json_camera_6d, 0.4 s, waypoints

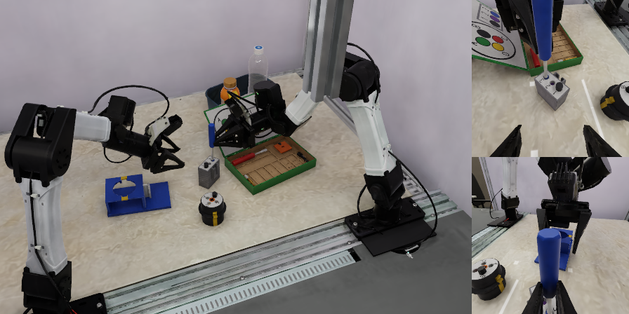R -52 -42 1267, -86 39 -33, -51 -57 65, 15. L -152 -1 1249, 81 27 52, 27 62 -74, 60. Camera 909, -1 -77 -64
{"right": {"position": [-0.052, -0.042, 1.267], "rotation": [-0.068, -0.725, -0.685, -0.510, -0.565, 0.648], "gripper": 0.015}, "left": {"position": [-0.152, -0.001, 1.249], "rotation": [0.515, -0.742, -0.429, 0.269, 0.615, -0.741], "gripper": 0.060}}

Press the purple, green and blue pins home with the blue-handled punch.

{"right": {"position": [-0.052, -0.035, 1.274], "rotation": [-0.086, -0.731, -0.677, -0.502, -0.555, 0.663], "gripper": 0.000}, "left": {"position": [-0.152, -0.001, 1.249], "rotation": [0.516, -0.741, -0.430, 0.270, 0.617, -0.740], "gripper": 0.060}}
